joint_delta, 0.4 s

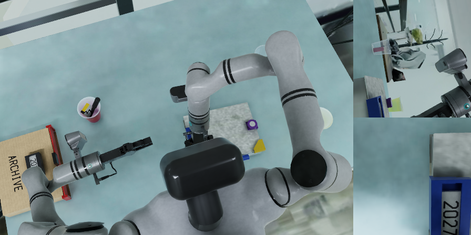R joints 81 84 -160 -84 -70 -68 250, 207 -86 73, -30 4 -95, -9 -100 -1, 20. L joints -19 -105 100 36 50 99 -136, 262 62 160, 5 -100 5, -16 4 99, 40. Camera -68 83 1194, 34 -12 -93, -32 -95 0

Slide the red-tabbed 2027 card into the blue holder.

R480513536540479460478497 L500500500500500500500501
